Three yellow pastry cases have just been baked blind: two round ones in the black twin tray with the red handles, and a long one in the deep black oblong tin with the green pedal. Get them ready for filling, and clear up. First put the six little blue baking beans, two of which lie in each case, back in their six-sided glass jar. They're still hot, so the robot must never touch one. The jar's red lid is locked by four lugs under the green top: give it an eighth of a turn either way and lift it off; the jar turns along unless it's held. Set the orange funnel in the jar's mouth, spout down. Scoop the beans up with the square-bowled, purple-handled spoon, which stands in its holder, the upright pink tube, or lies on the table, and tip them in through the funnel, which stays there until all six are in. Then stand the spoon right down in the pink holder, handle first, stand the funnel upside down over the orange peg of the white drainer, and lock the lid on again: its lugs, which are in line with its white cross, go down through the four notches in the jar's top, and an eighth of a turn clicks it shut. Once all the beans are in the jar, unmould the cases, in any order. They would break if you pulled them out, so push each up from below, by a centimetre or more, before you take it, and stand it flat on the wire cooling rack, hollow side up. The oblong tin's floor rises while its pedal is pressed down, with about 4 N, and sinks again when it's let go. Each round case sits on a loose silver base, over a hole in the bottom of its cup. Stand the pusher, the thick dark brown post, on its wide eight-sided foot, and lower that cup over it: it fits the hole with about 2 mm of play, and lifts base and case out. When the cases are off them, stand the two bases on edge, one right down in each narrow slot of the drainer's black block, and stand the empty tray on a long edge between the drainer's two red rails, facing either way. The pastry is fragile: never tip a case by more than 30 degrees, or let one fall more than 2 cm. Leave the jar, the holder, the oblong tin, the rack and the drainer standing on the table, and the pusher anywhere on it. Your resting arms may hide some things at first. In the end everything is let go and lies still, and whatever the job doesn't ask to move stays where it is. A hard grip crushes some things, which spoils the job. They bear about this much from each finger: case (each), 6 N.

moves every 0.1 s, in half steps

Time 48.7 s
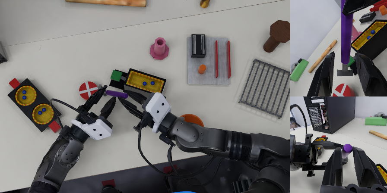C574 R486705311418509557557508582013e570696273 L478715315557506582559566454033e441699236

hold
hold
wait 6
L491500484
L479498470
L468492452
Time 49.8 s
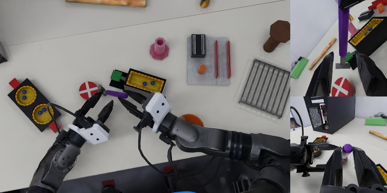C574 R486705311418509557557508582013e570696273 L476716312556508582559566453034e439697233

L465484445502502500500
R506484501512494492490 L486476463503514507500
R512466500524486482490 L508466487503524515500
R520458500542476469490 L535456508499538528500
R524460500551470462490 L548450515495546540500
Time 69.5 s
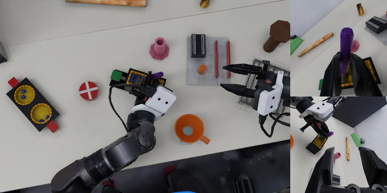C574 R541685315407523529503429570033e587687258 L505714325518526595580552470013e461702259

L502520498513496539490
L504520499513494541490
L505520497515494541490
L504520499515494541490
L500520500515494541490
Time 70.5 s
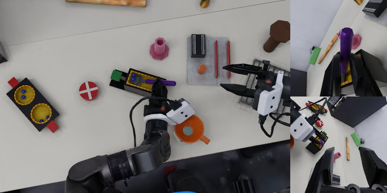C574 R541685315407523529503429570033e587687258 L510719324509518598553582480013e468703262

L489502502
L491502503
L491502503
L494500501
L496500501
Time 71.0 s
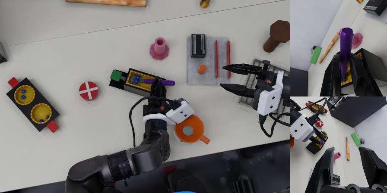C574 R541685315407523529503429570033e587687258 L509720324508517598552583481013e468702262

hold
hold
hold
L502490500495498507490
L506480501491498515490
L513468494489506518490
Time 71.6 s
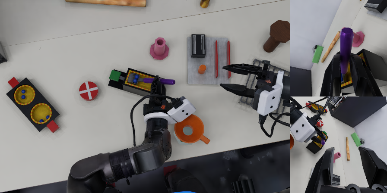C574 R541685315407523529503429570033e587687258 L509718324505520598547586480013e469701263

L517464487487514516490
L520466469490530508490
L520468455496540501490
L522472445498546498490
L533476439499552494490
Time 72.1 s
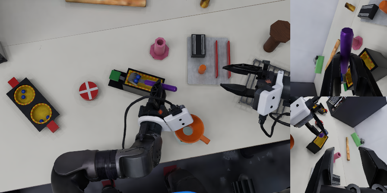C574 R541685315407523529503429570033e587687258 L510710318524524594536588469013e461694266

L533478441499552494490
L533482441499552494490
L535482439499552494490
L531484438499550494490
L529486438499550494490
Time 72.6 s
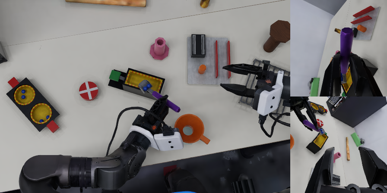C574 R541685315407523529503429570033e587687258 L513707307555523580525587458013e448685263

L529488438501552494490
L527488438501552494490
L525488437501552496490
L521492441499550496490
L521492441499550496490
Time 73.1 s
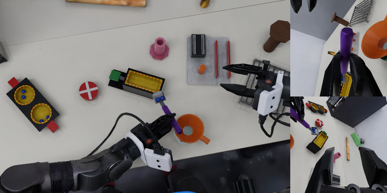C574 R541685315407523529503429570033e587687258 L517705296580520557512587452013e440678257

L519494440499550496490
L517494440500548498490
L514496442498548498490
L512496441498548498490
L510500443498548498490
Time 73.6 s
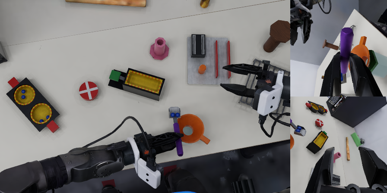C574 R541685315407523529503429570033e587687258 L520704284595518525496588452013e439675256

L510504445498546498490
L509508447496546497490
L509510449494544497490
L508500469479532502490e515506517
L504490489466518508490
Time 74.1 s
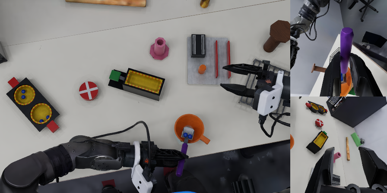C574 R541685315407523529503429570033e587687258 L522707273598520494480585451013e442676260

L506476511456504510490
L507470517452500510490
L507476519449498513490
L506478523449496513490
L509480528449496511490
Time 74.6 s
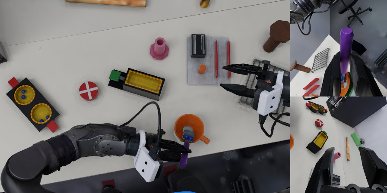C574 R541685315407523529503429570033e587687258 L524703276595527484470562428013e445671264

L509482530449494511490
L508482534451494512490
L508482536453494514490
L510484534455496512490
L508484534457496511490
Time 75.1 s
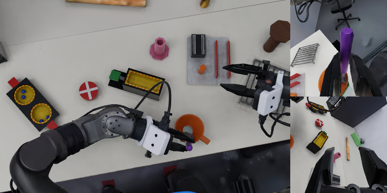C574 R541685315407523529503429570033e587687258 L526702281591532474464531412013e450668268

L506486525473496505490
L502486521488494500490
L500486512496496497490e496504497
L502486511
L503486509
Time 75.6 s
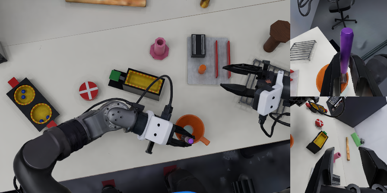C574 R541685315407523529503429570033e587687258 L526702283591532473465522409013e451669269

L503486509
L501488506
L501490504
L502492502
L500496502
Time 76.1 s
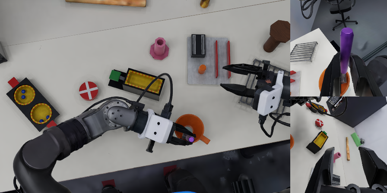C574 R541685315407523529503429570033e587687258 L526700284591531473466522409013e451668269

hold
hold
hold
L496482501502500498490
L491462505
L452470518511490496490
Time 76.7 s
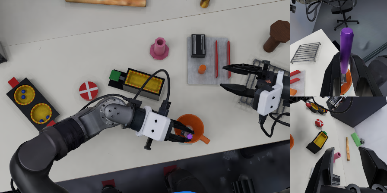C574 R541685315407523529503429570033e587687258 L524697285592531476468525409013e449667267

L418492526519484493490
L388512537526472492490
L382520538526470492490
L377520543521460494490
L376520545517456493490
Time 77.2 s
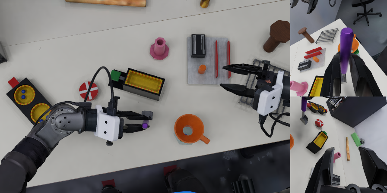C574 R541685315407523529503429570033e587687258 L499699294596527504493540408013e438669255

L374518547512448490490e470526442
L374516549506444487490e476530449
L371510552500438486490
L371506554497436485490
L367512554487430481490
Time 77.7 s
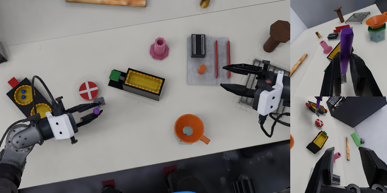C574 R541685315407523529503429570033e587687258 L472703304587519546536539415013e433673245

L365516553481428478490
L363518551476428475490
L361520551470428474490
L364522547465430469490
L365524541463430467490
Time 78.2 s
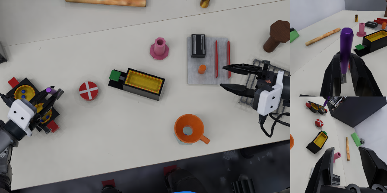C574 R541685315407523529503429570033e587687258 L444706315557517580579513440013e433675243

L369526538462434465490
L372528536460436462490
L389522531465446467490e506516511
L409520521471456470490e508520514
L442510508482474485490
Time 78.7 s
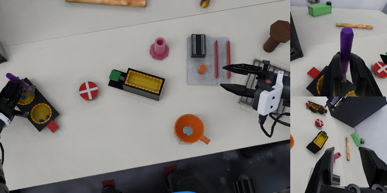C574 R541685315407523529503429570033e587687258 L423710322529527592595480476013e434677245

L467504502491486494490
L485506495495496503490
L492506497
L493506495
L495506495
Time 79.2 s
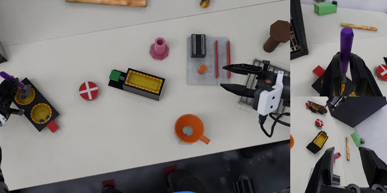C574 R541685315407523529503429570033e587687258 L421710322526529592596479479013e434677245

L495506495
L494504497
L496504497
L496504497
hold
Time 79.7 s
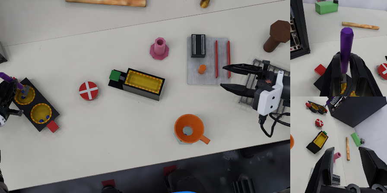C574 R541685315407523529503429570033e587687258 L420711322525530592596480480013e434677246

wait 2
L500510500
L500520500
L498526500
L498528498
L498524498500500502490
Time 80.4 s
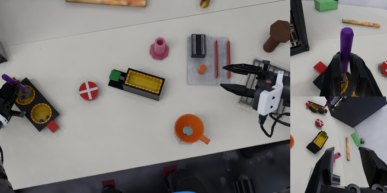C574 R541685315407523529503429570033e587687258 L420715322526530592596480480013e435680247

L500520498499500504490
L507512497502500514490
L511510496504502523490e494508477
L519506497505506529490e493506472
L520504500505506529490
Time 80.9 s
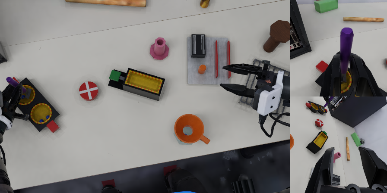C574 R541685315407523529503429570033e587687258 L422716321523530592597494478013e435682244

L521506498505506531490
L519508495507504532490
L517510495507504532490
L517510495507504530490
L516512493507506530490
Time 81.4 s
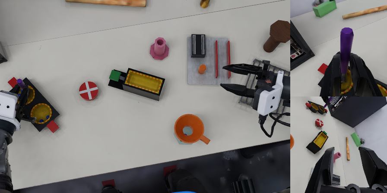C574 R541685315407523529503429570033e587687258 L425717321519530593595518475013e434682241

L516512493507508530490
L512514490507512530490
L510514490507512528490
L508516489507512528490
L506516491507512528490
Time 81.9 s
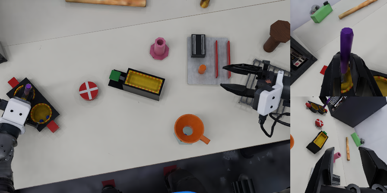C574 R541685315407523529503429570033e587687258 L427719319521529593586539469013e434683241

L506518491509512528490
L504518489509510528490
L506516489509506528490
L512516490509502528490
L516516493509500528490
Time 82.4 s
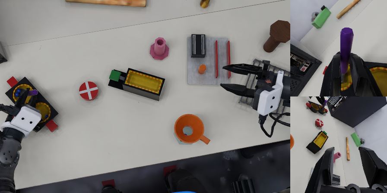C574 R541685315407523529503429570033e587687258 L428722318520526594574559468013e435685242

L517514493509500528490
L513510494507502519490
L511510496507500519490
L511508498509500520490
L511508496507500517490
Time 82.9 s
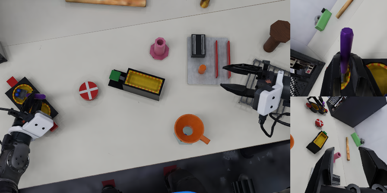C574 R541685315407523529503429570033e587687258 L431724317516524596563573471013e435685241

L511508496507500519490
L511510498508500522490
L509508497507500516490
L504504499505500507490
L506502501
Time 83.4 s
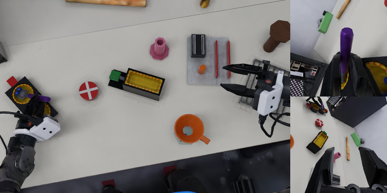C574 R541685315407523529503429570033e587687258 L432725316514521597554580474013e435685241

L504502501
hold
hold
hold
hold
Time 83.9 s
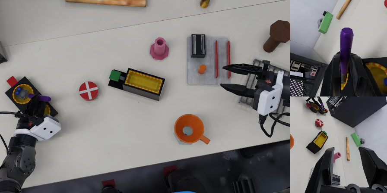C574 R541685315407523529503429570033e587687258 L433725316514521597554580475013e435685241

hold
L502504498503500507490
L503504496506500513490
L505508497507500517490
L505510497507500519490
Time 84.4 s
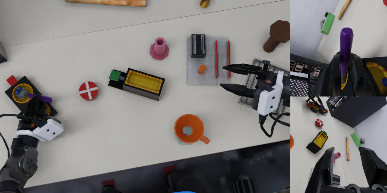C574 R541685315407523529503429570033e587687258 L433725316512518598549585478013e435685241

L505508497507500519490
L505506495507500519490
L507504495507502519490
L507504495507502519490
L505504497504502513490
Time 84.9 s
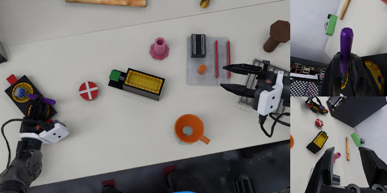C574 R541685315407523529503429570033e587687258 L434726315510514599537592483013e435686242

L502504498501500506490
hold
hold
hold
hold
L502490498500502498490
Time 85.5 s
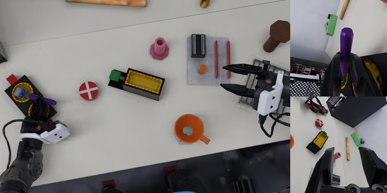C574 R541685315407523529503429570033e587687258 L434726315510514599535592484013e435685241

L502478498499502496490
L516466493499508494490
L530460491499512494490
L558458480499526494490
L580458469499538496490
